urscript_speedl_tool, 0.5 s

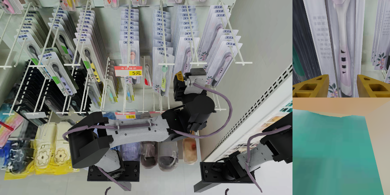R 594 582 412, 2 56 83, 100 2 -4, 94. L 124 569 411, -7 0 100, 100 4 7, 31. Camera 1371, -2 87 49, 100 2 0

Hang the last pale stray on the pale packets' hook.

speedl(in_tool([0.000, 0.000, 0.000, 0.00, 0.00, 0.00]), a=5) # right
rq_move(0) # right
speedl(in_tool([0.000, 0.001, 0.023, 0.06, -0.01, 0.00]), a=5) # left
rq_move(171) # left
